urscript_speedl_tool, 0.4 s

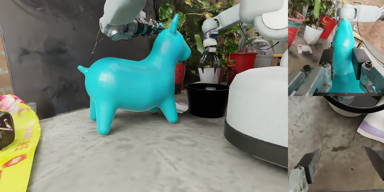R 404 89 1163, -6 95 -30, -100 -5 3, 70. L 90 -135 980, 72 -1 69, 59 -49 -64, 22. Camera 295, 0 20 98, 100 0 0

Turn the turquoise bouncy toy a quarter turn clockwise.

speedl(in_tool([0.000, 0.000, 0.000, 0.00, 0.00, 0.00]), a=5) # right
rq_move(77) # right
speedl(in_tool([0.000, 0.000, 0.002, 0.00, 0.00, 0.00]), a=5) # left
rq_move(255) # left
